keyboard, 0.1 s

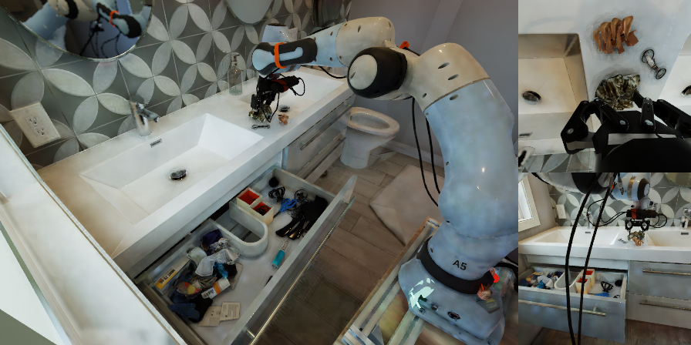R 11 500 1010, -15 99 7, -63 -4 -78, 66. Camera 524, 0 64 77, 100 0 0

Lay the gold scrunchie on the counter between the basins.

> x35
